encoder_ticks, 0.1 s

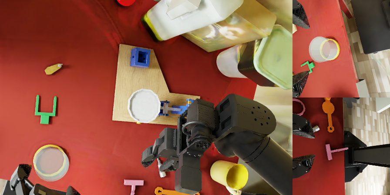R joints 100 -162 -78 -76 -14 -32 92, 300 -31 85, -51 -10 -86, -3 99 -10, 38. L joints 0 96 -23 -154 -51 -28 -61, 227 227 126, 25 -6 -97, 26 97 0, 92. Camera 366 336 868, 12 -35 -93, 28 -89 37
3188,201,1162,1183,1888,1681,3097,38,2043,3135,1791,295,1467,1726,1349,92

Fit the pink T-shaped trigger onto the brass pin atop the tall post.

3274,171,1104,1212,1931,1603,3132,39,2043,3135,1791,295,1467,1726,1349,92
